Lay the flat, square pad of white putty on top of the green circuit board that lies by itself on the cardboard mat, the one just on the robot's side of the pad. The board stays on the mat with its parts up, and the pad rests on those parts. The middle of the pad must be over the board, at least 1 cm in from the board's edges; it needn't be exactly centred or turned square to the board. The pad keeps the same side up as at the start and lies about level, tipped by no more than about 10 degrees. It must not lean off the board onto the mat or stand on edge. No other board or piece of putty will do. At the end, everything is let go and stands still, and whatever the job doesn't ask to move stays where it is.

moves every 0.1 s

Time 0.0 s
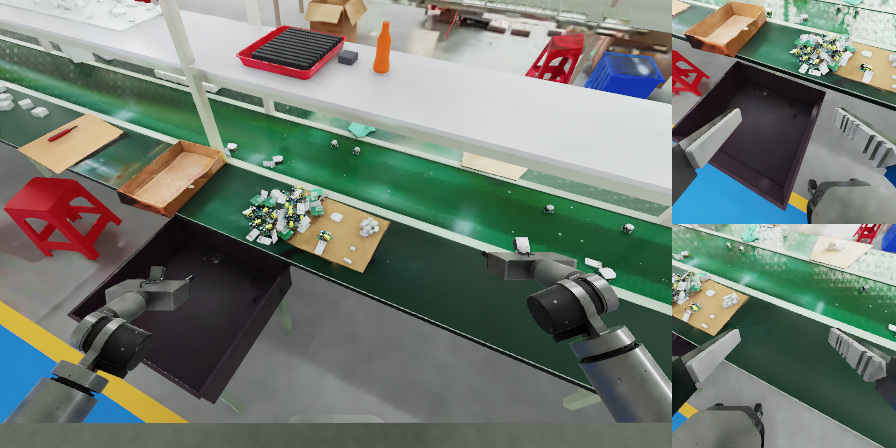C550 R606668363501569573600499500077e613633247 L396686357501567574600501498078e389636237 E500550

B505499497
R495501499 L500502499 B510498493
R494501499 L500502498 B514497490
R496501499 B518496488
R498501500 B519495487
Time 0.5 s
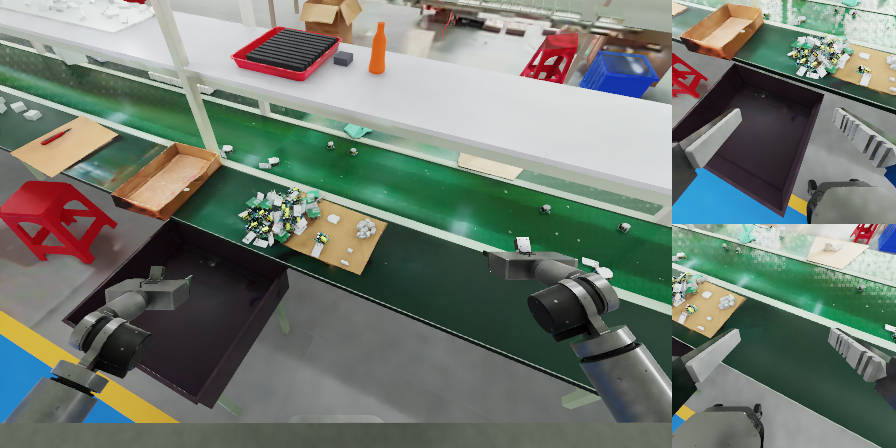C550 R606668363501569573600499500077e614633247 L396686357501567574600501498078e389636237 E500550

B519495487
B519495487
R498500499 B519495487
B519495487
B520494486
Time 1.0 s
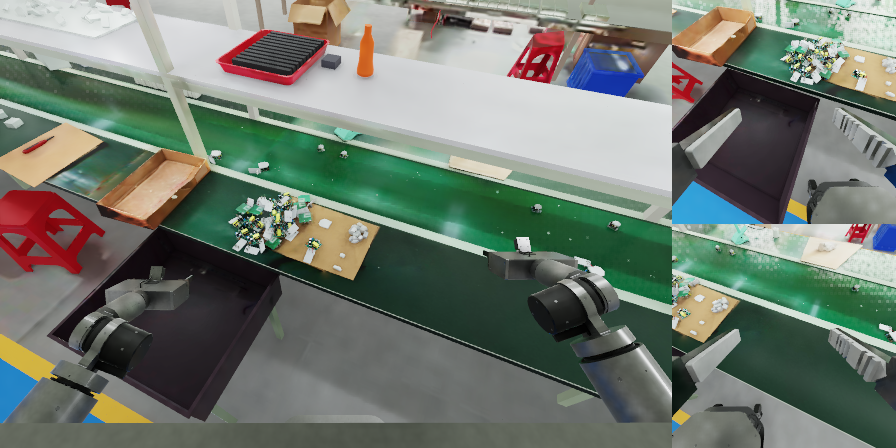C550 R606668363501568573600499500077e614633247 L396686357501567574600501498078e389636237 E500550

B520494486
B520494486
B519495487
B519495487
B519495486
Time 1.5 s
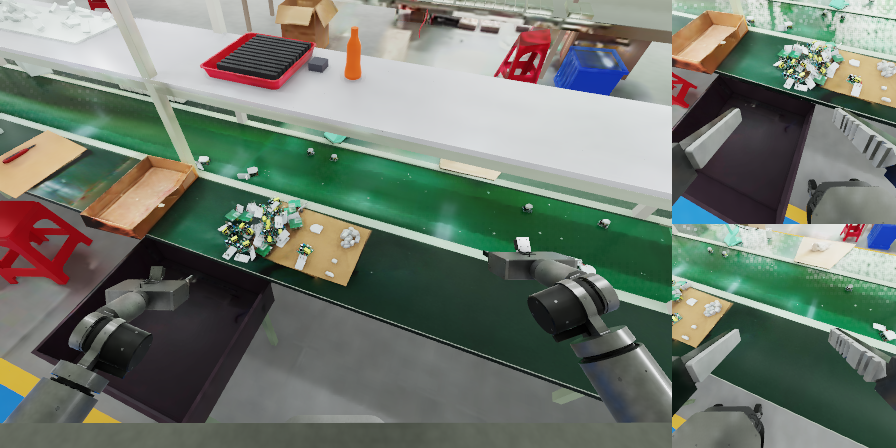C550 R606668363501569573600499500077e613633247 L396686357501567574600501498078e389636237 E500550

B519495486
B520495486
B520495486
B520495487
B519494487
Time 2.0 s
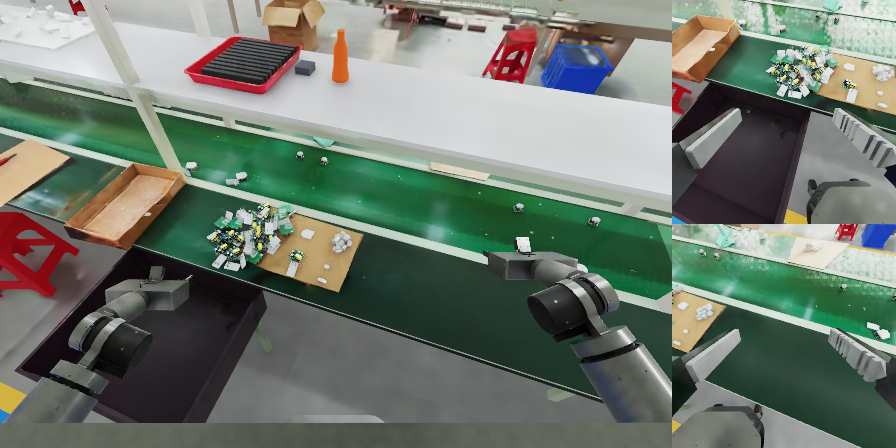C550 R606668363501569573600499500077e613633247 L396686357501567574600501498078e389636237 E500550

B519494487
B519494486
B519495486
B520495486
B520495486
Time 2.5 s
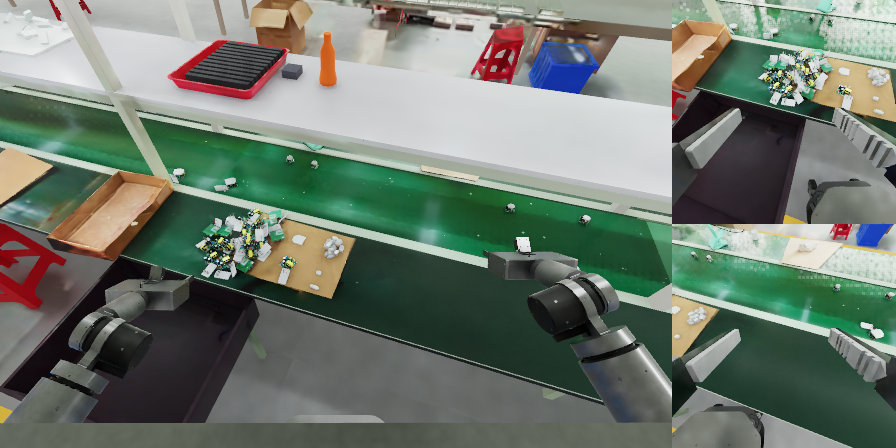C550 R606668363501569573600499500077e613633247 L396686357501567574600501498078e389636237 E500550

B520495486
B519495486
B519495487
B519495487
B519495487
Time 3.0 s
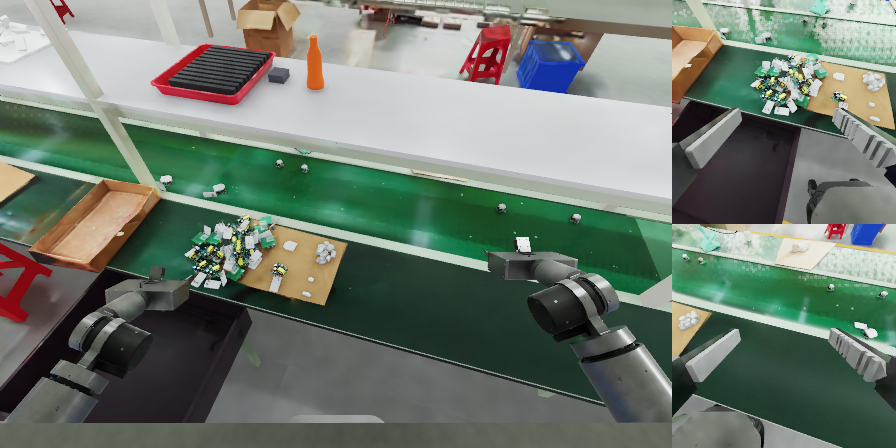C550 R606668363501569573600499500077e613633247 L396686357501567574600501498078e389636237 E500550

B520495487
B520495486
B520495486
B519494486
B519494487
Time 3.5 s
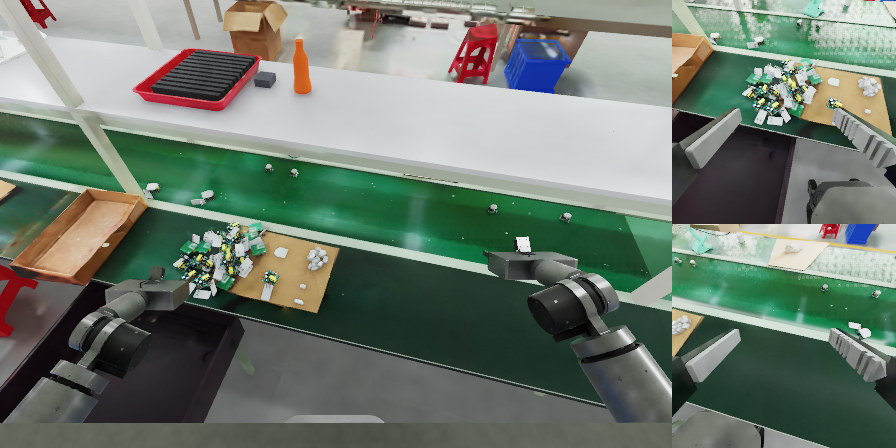C550 R606668363501569573600499500077e613633247 L396686357501567574600501498078e389636237 E500550

B519494487
B519495487
B520495486
B520495486
B520495486
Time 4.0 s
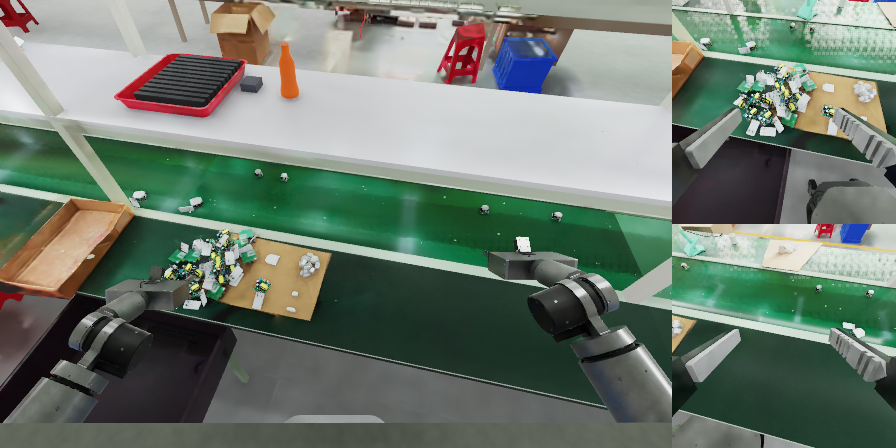C550 R606668363501569573600499500077e613633247 L396686357501567574600501498078e389636237 E500550

B520495486
B519495487
B519495487
B519495487
B519495486
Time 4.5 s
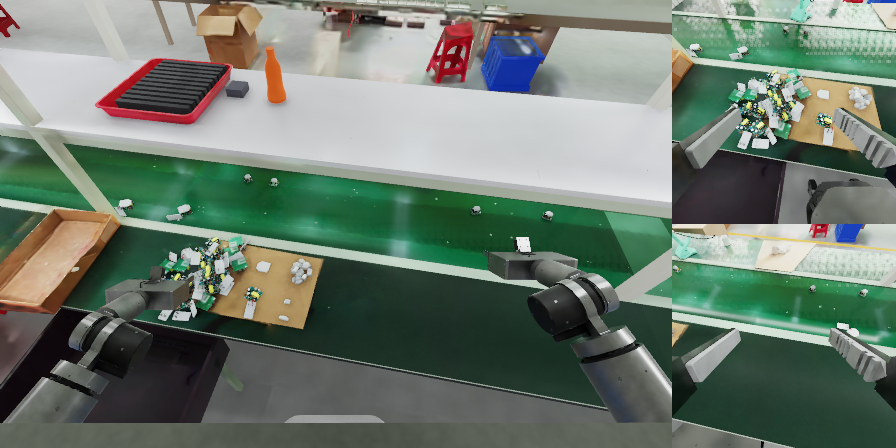C550 R606668363501569573600499500077e613633247 L396686357501567574600501498078e389636237 E500550

B520495486
B520495486
B520495486
B520495487
B520495487
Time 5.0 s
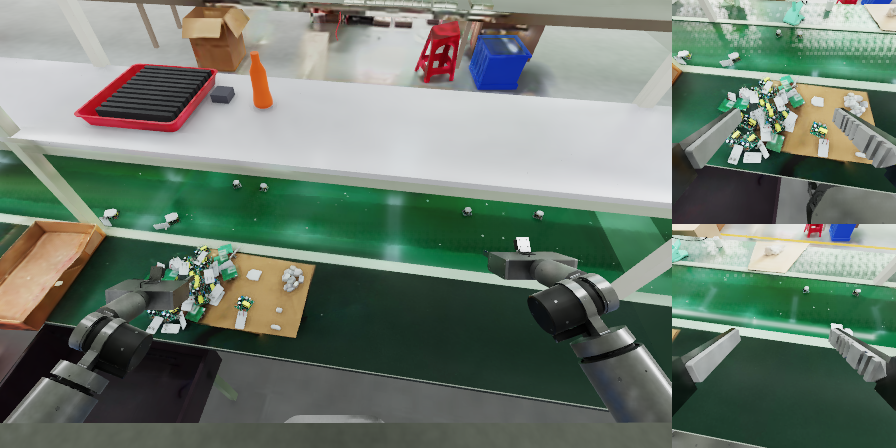C550 R606668363501569573600499500077e613633247 L396686357501567574600501498078e389636237 E500550

B519495487
B519495486
B519495486
B519495486
B520495486
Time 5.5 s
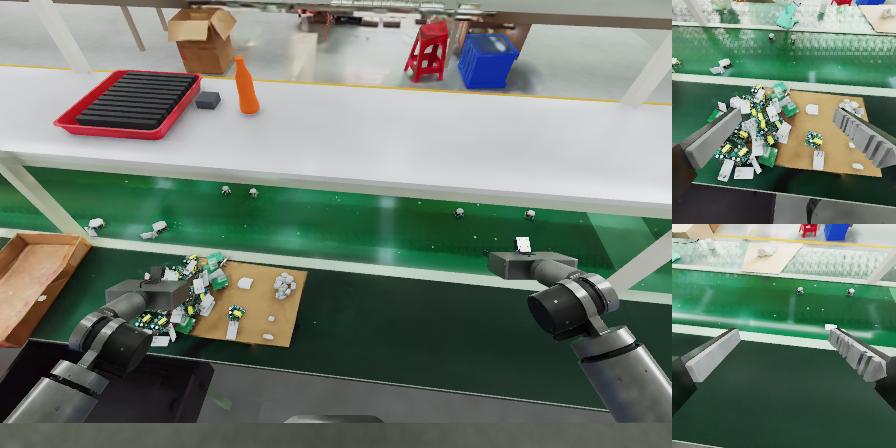C550 R606668363501569573600499500077e613633247 L396686357501567574600501498078e389636237 E500550

B520495486
B520495486
B520495487
B520495487
B519495487
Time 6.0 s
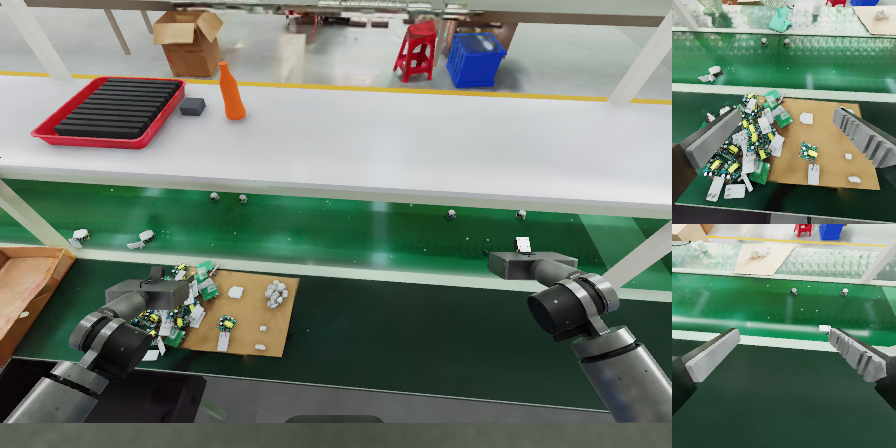C550 R606668363501569573600499500077e613633247 L396686357501567574600501498078e389636237 E500550

B519495486
B519495486
B520495486
B520495486
B520495487
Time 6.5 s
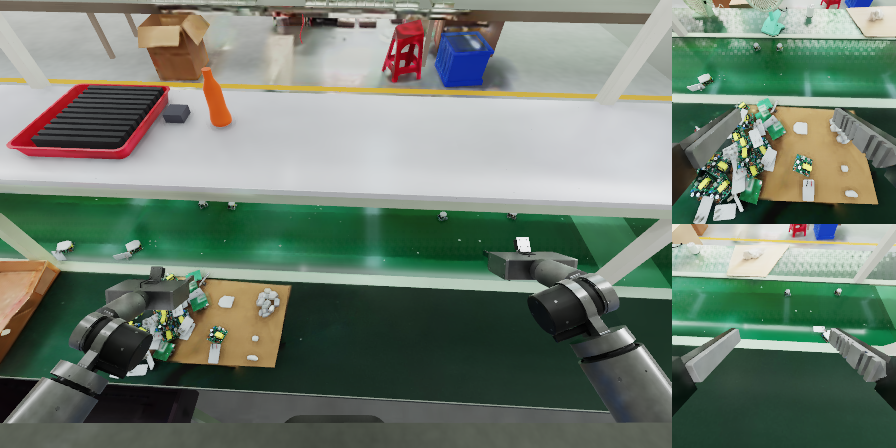C550 R606668363501569573600499500077e613633247 L396686357501567574600501498078e389636237 E500550

B520495487
B520495487
B519495487
B519495486
B519495486
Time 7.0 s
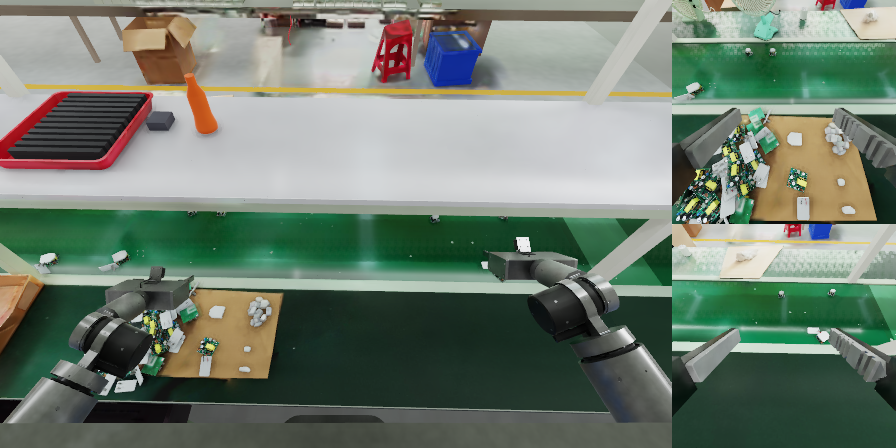C550 R606668363501569573600499500077e613633247 L396686357501567574600501498078e389636237 E500550

B515496490
B510497494
B506499497
hold
hold
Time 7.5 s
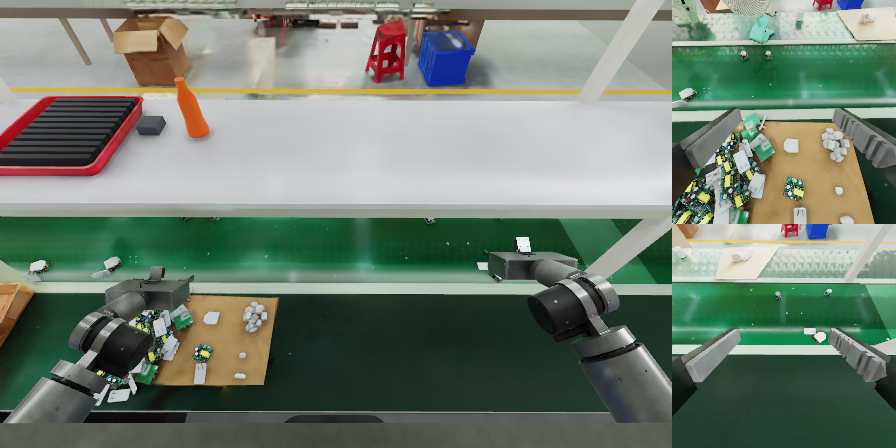C550 R606668363501569573600499500077e613633247 L396686357501567574600501498078e389636237 E500550

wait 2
R500507500e500507500 L500507500e500507500
R500514501e500514500 L500514500e500514500
R500518500e500518500 L500518501e500518500
R500518500e500518500 L500518501e500518500
R500519500e500518500 L500518500e500518500
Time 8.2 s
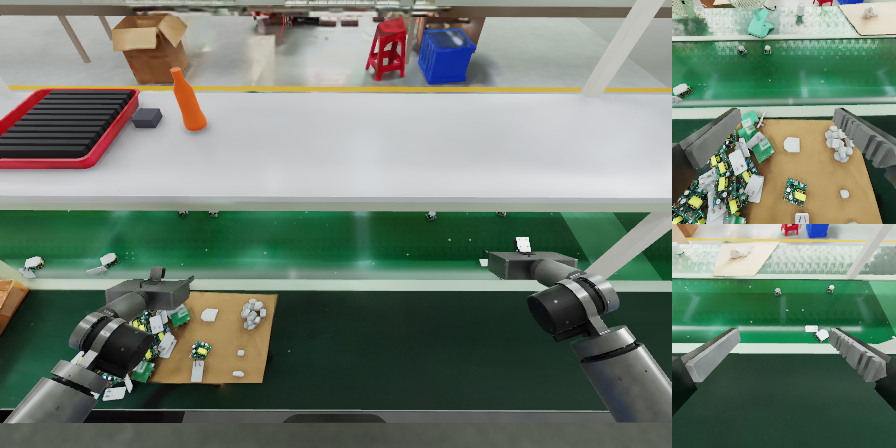C550 R606668363501568573600499500077e613633247 L396686356501567574600501498078e389636237 E500550

R500518500e500518500 L500518500e500518500
R500518500e500518500 L500518500e500518500
R500518500e500518500 L500518500e500518500
R500518500e500518500 L500518500e500518500
R500518500e500518500 L500518500e500518500
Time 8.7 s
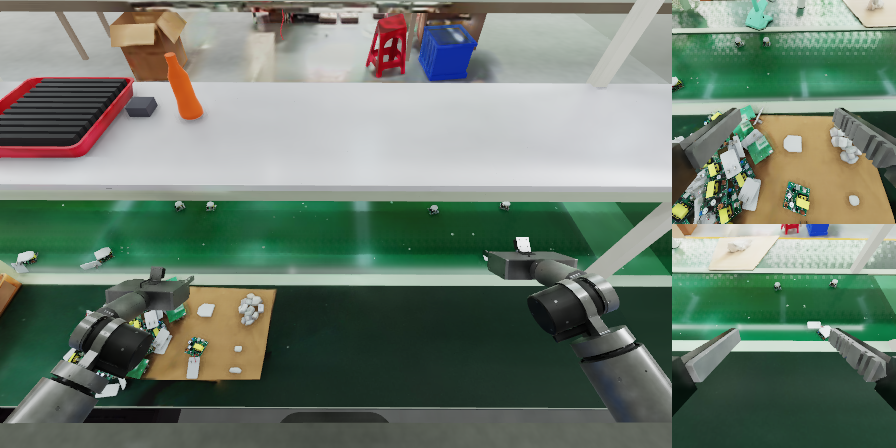C550 R606668363500568573600499500077e613633247 L396686356501567574600501498078e389636237 E500550

R500518500e500518500 L500518500e500518500
R500518500e500518500 L500518500e500518500
R500518500e500518500 L500518500e500518500
R500518500e500518500 L500518500e500518500
R500518500e500518500 L500518500e500518500
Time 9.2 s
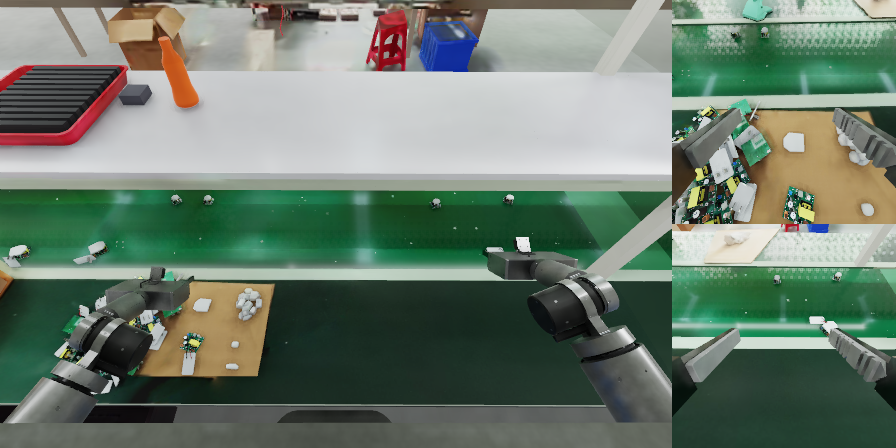C550 R606668363500568573600499500077e613632247 L396686356501567574600501498078e389635237 E500550

R500512500e500512500 L500512500e500512500
R500506500e500506500 L500506500e500506500
R500503500e500503500 L500503500e500503500
R500503500e500504500 L500503500e500504500
R500503500e501505501 L500503500e500505500
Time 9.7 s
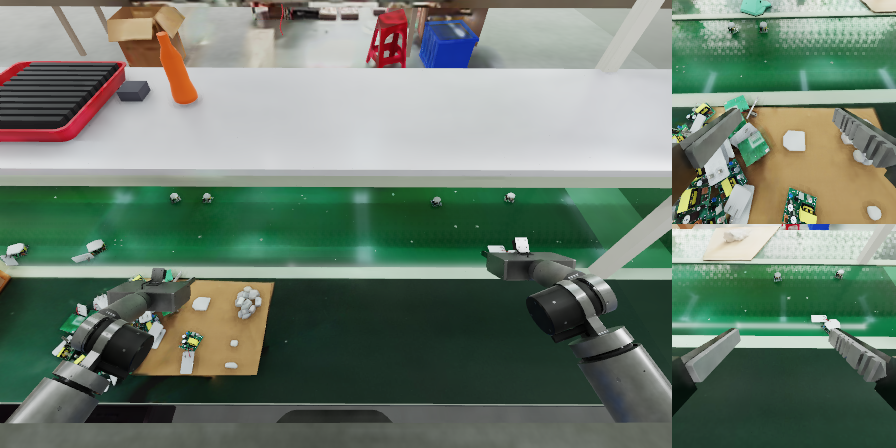C550 R605668364500568573600499500077e613633247 L396687356501567574600501497078e390636237 E500550

R500503500e501506501 L500502500e499506500
R501503500e500505500 L500503500e499505500
R500503500e500504500 L500503500e500504500
R500503500e500505500 L500503500e500505500
R500503500e500506501 L500503500e500506500
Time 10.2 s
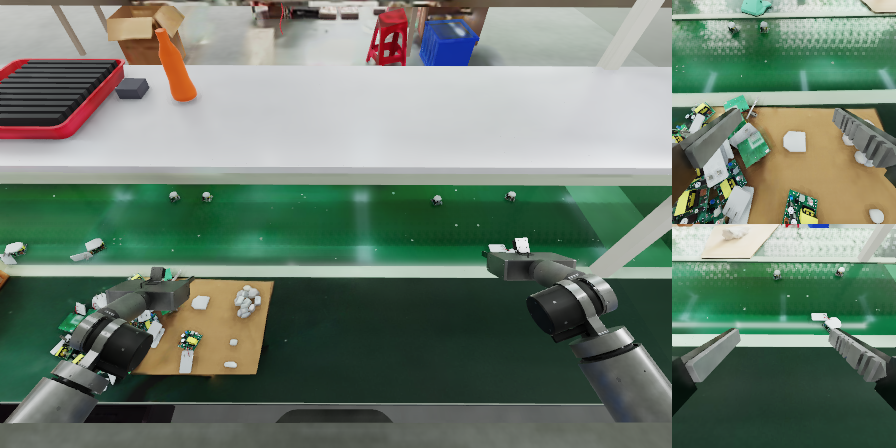C550 R605668363500569573600500500077e613633247 L396686356501567574600501498078e390635237 E500550

R501504500e500505500 L500504500e500505500
R500503500e501503500 L499503500e500504500
R500503500e501504501 L499503500e500504500
R500503500e500505501 L500503500e499505500
R500503500e500506501 L500503500e499506500
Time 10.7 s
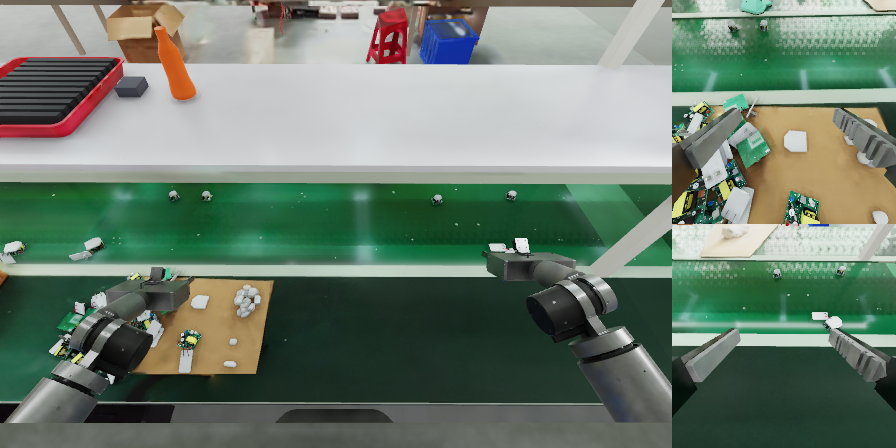C550 R605668363500569573600500500077e613633247 L396686356501567574600501498078e389635237 E500550

R501503500e500504500 L500503500e500504500
Re500502500 Le500502500
Re500502500 Le500502500
Re501502500 Le500502500
Re501502500 Le500502500
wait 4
L504508499494500500500
L507515498489501500500
L509520499484501500500
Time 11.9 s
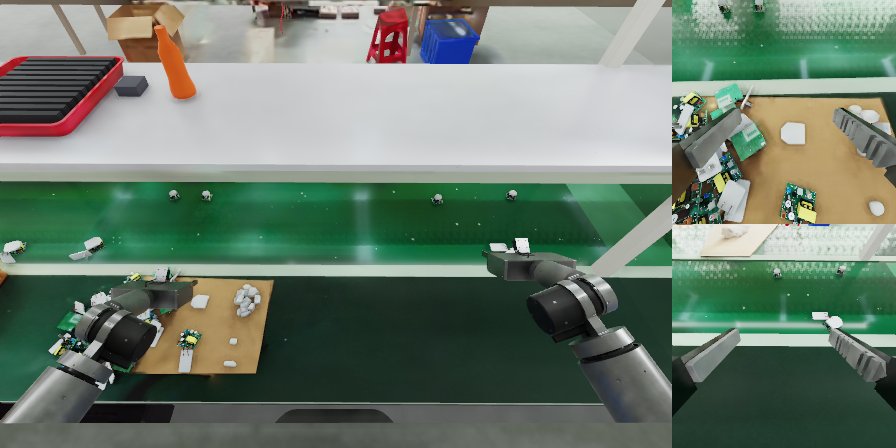C550 R605668363500569573600500500077e613633247 L398691355501576566600501497078e389635243 E500550

L508526498481501501500
L507526500480501501494
L506527500479501500494
L505526501480501500500
L503527501480501500500
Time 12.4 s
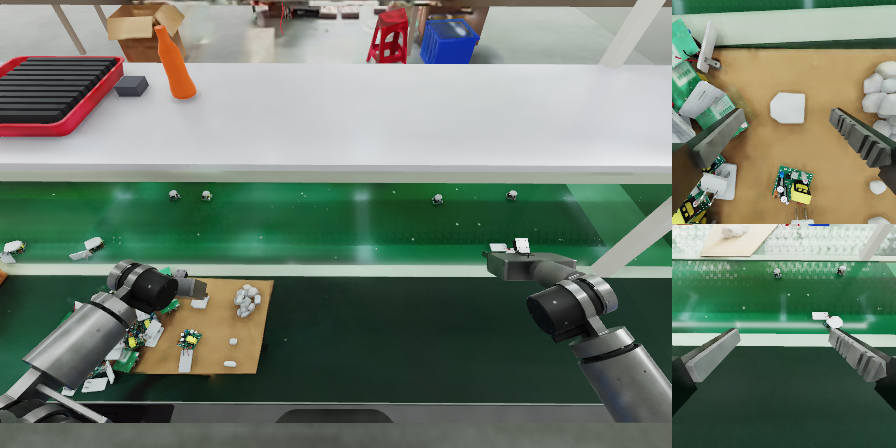C550 R605668363500569573600500500077e613633247 L400707354501595531600500495072e390628266 E500550

L502522502486501500495
L502517503492500500495
L501513501497500500500
L501509502
L501505501
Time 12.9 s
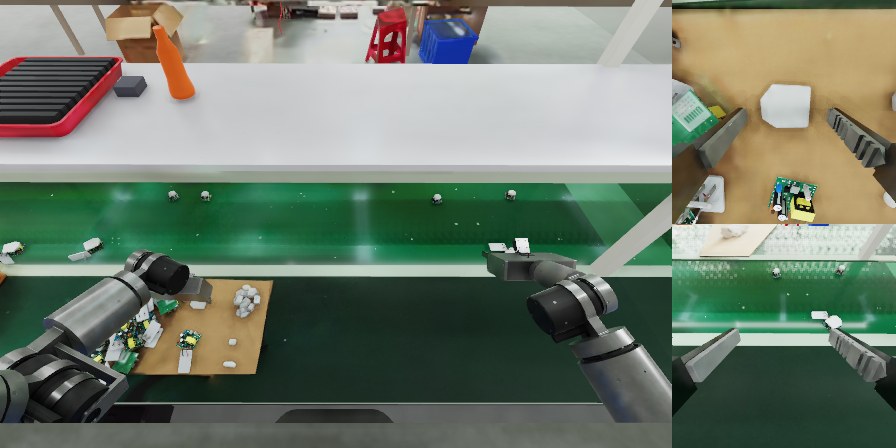C550 R605668363500569573600500500077e613633247 L401715354501598521600500494068e392622278 E500550

hold
hold
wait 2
L500502501500500500495
L499503501500500500495
L499502501
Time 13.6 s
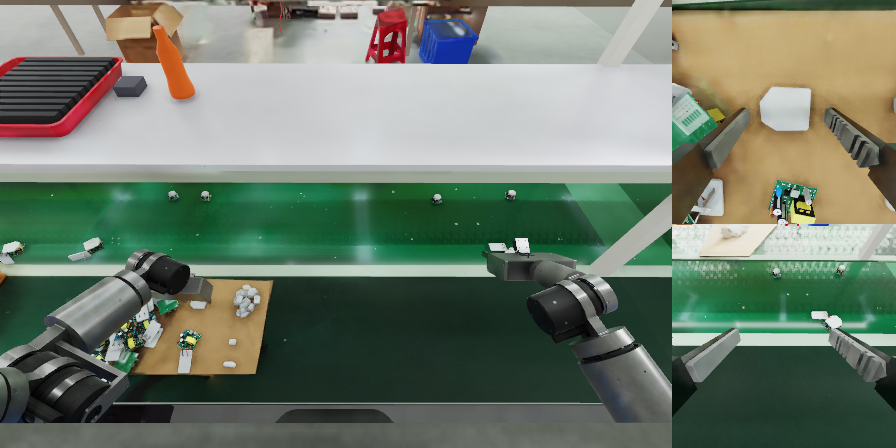C550 R605668363500569573600500500077e613633247 L401716354501598521600500494063e392621279 E500550

L500502501
L500502502
L500501502
L500502500
L500503500
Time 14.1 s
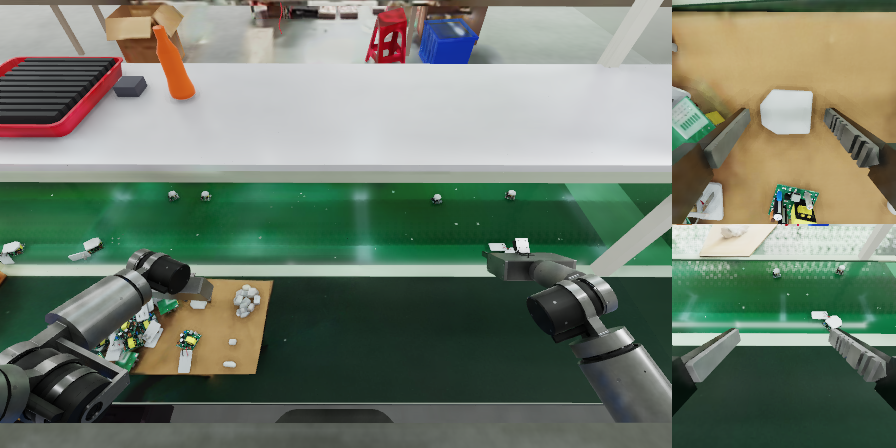C550 R605668363500569573600500500077e613633247 L401716355501598521600500495063e393621280 E500550

L500503500
L500503500
hold
L500502500
L501502500
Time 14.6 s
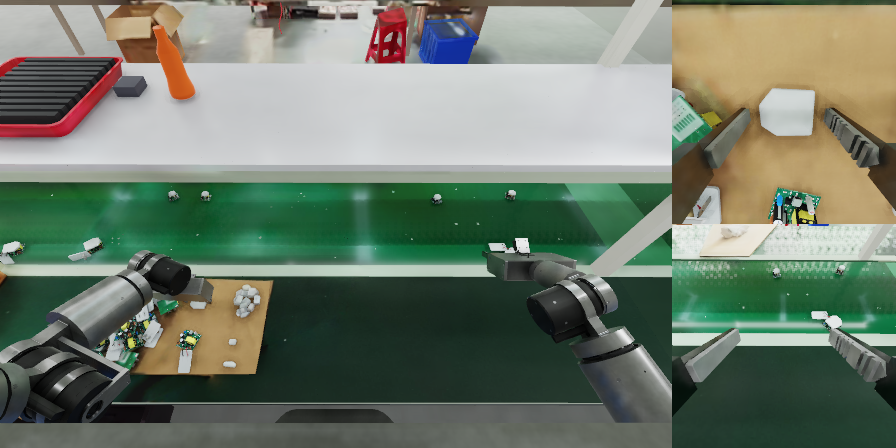C550 R605668363500569573600500500077e613633247 L401717355501598521600500494063e393620280 E500550

L501503500
L500503500
L500502500
L500503500
L500503501
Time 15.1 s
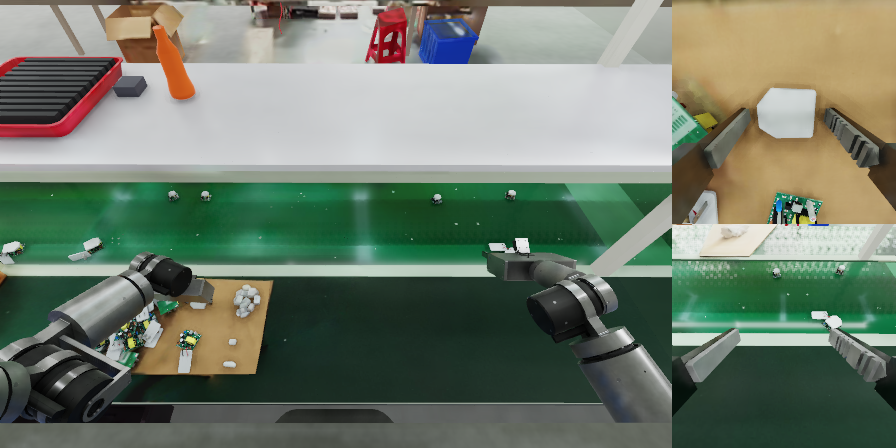C550 R605668363500569573600500500077e613633247 L401719355501598521600500494063e393620281 E500550

L500503501
hold
L500500500
hold
hold
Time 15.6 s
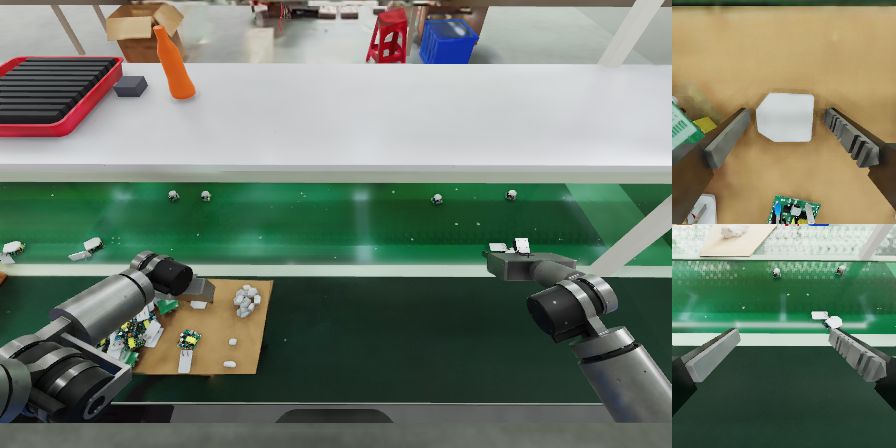C550 R605668363500569573600500500077e613633247 L401718356502598521600500494063e393619281 E500550

hold
L500500500500500500495
L500500500500500500495
L500500500500500500495
L500501500500500500495
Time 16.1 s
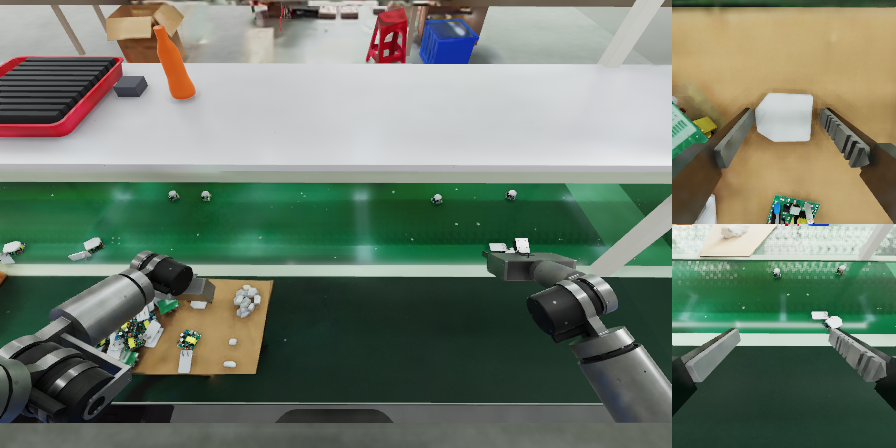C550 R605668363500569573600500500077e613633247 L401718356502598521600499494055e393619281 E500550

L500501500500500500495
L500500500500500500495
L500500500500500500495
L500501500500500500495
L500501500500500500495
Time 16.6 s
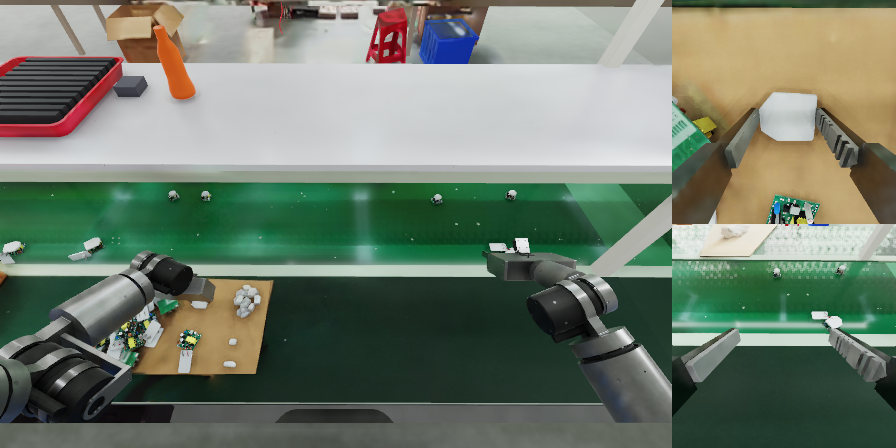C550 R605668363500569573600500500077e613633247 L401718356502598522600499494047e393619281 E500550

L500500500500500500495
L500501500500500500495
L500501500500500500495
L500496500500500500507
L500492500
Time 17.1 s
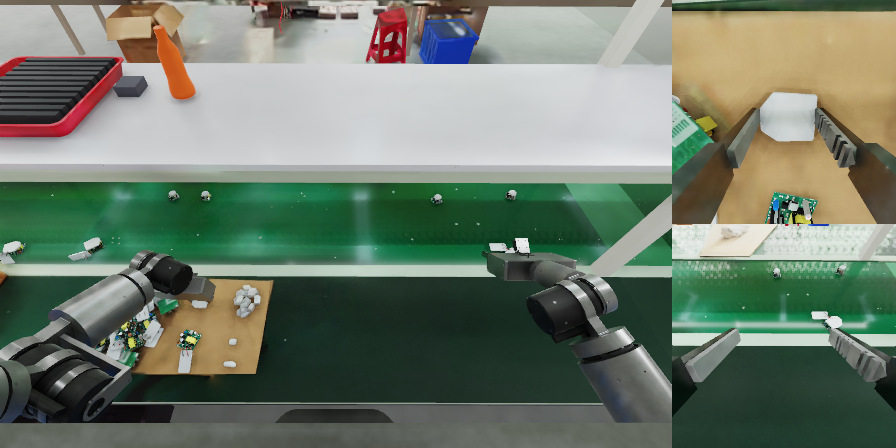C550 R605668363500569573600500500077e613633247 L402717356502598521600499494045e393620281 E500550

L499488499
L499483497
L499485496
L500488494
L500494496
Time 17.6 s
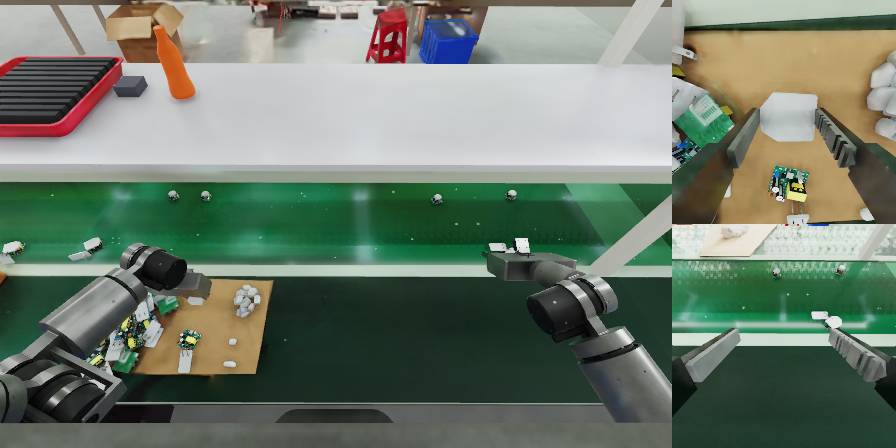C550 R605668363500569573600500500077e613633247 L402709354502598521600499494045e392623276 E500550

hold
hold
hold
L499499492
L499498483
L499499474
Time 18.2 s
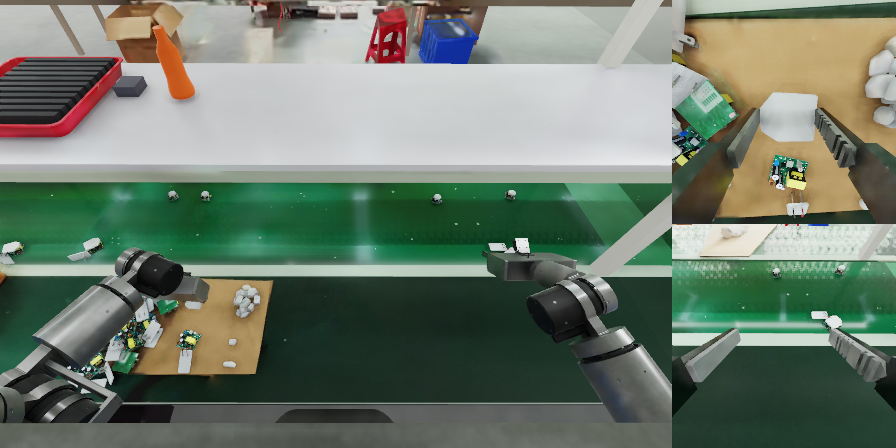C550 R605668363500569573600500500077e613633247 L402708349502598522600499494045e391626270 E500550

L499498469
L498499463
L498500459
L499505464
L499508469
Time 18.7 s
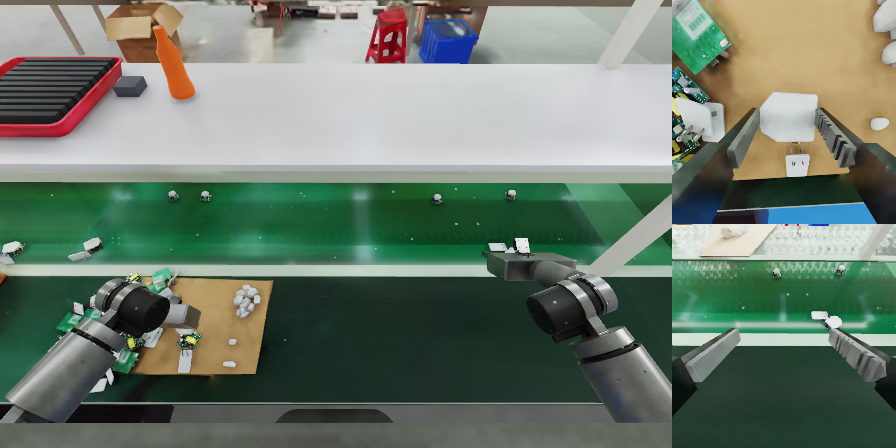C550 R605668363500569573600500500077e613633247 L401708333502598521600499494045e389633254 E500550

L499513481
L499517491
L500512498
L500507500
L501503500
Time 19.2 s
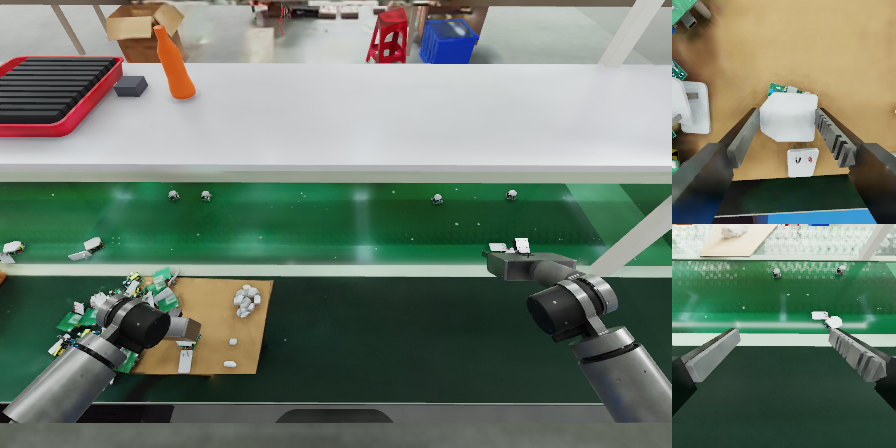C550 R605668363500569573600500500077e613633247 L401714327502598521600499494045e389634249 E500550

hold
hold
hold
L500501500500500500517
L500501500500500500517
L500500500500500500505
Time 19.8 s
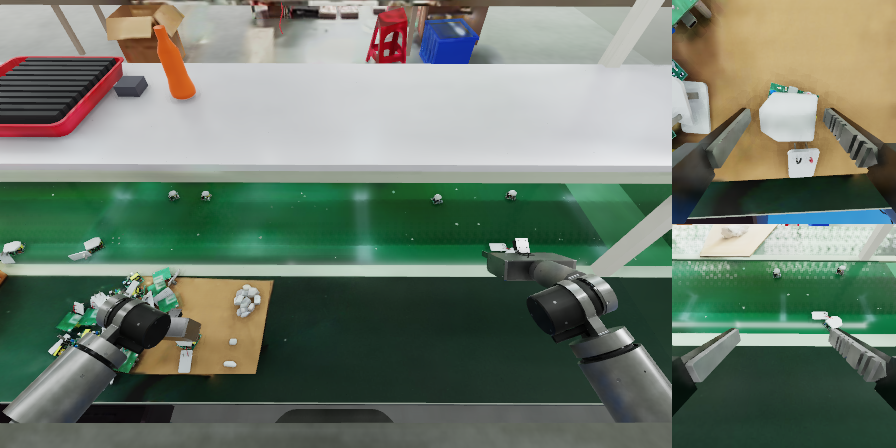C550 R605668363500569573600500500077e613633247 L401714327502598521600500494062e389634249 E500550

hold
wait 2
L500493500
L500485499
L500477496
L500472493
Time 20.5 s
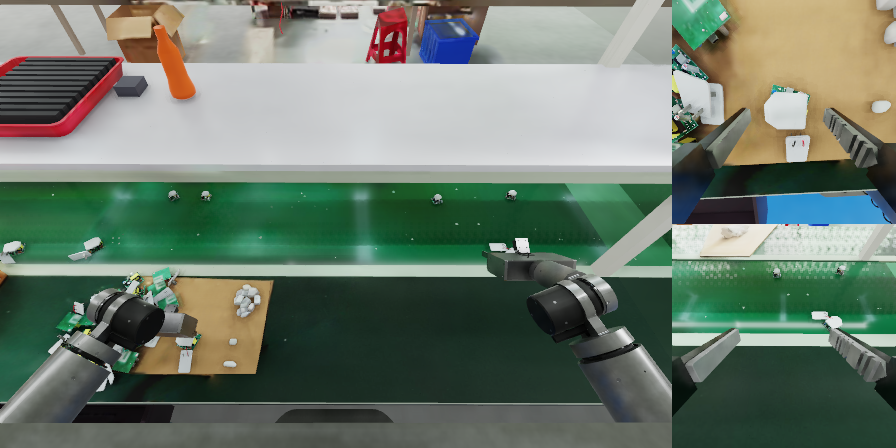C550 R605668363500569573600500500077e613633247 L401705327502598521600499494062e389634247 E500550

L499471487
L500472483
L500480482
L500486484
L500493491
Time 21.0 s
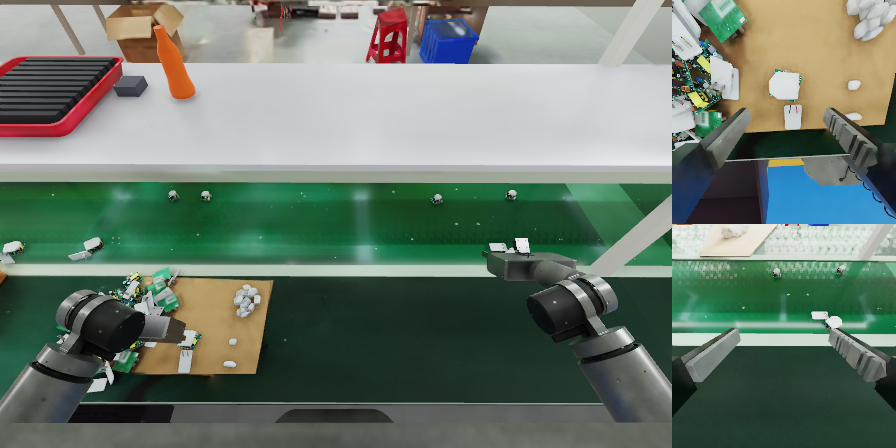C550 R605668363500569573600500500077e613633247 L401694319502598521600499494062e389635242 E500550

L500499498
hold
hold
hold
hold
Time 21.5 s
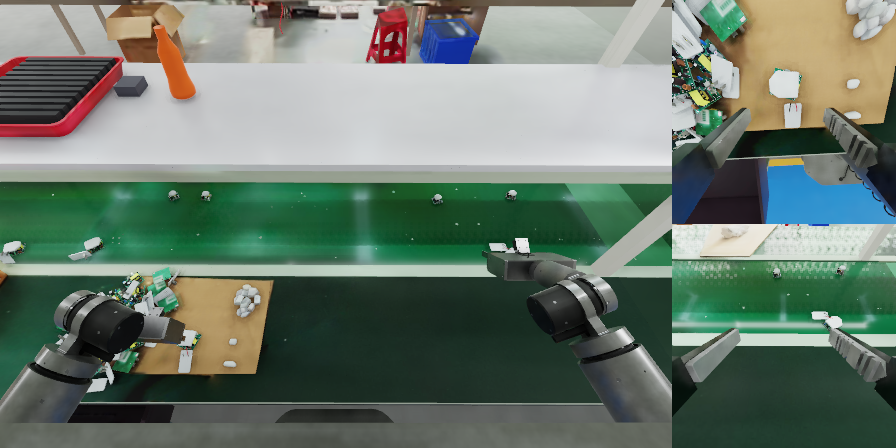C550 R605668363500569573600500500077e613633247 L401693319502598521600499494062e389635242 E500550

hold
hold
hold
hold
hold
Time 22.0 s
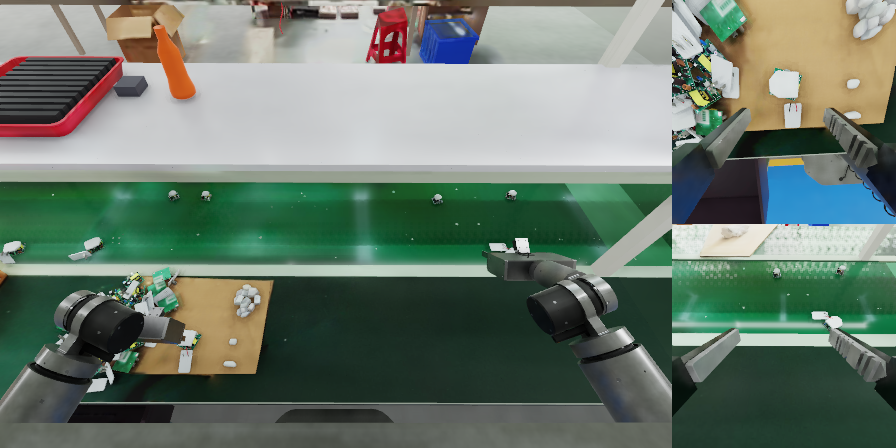C550 R605668363500569573600500500077e613633247 L401693319502598521600499494062e389635242 E500550

hold
hold
hold
hold
hold
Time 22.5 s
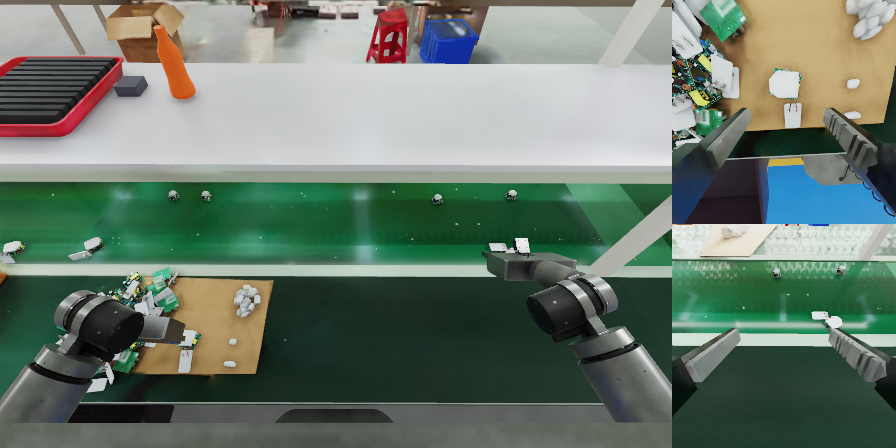C550 R605668363500569573600500500077e613633247 L401693319502598521600499494062e389635242 E500550

done
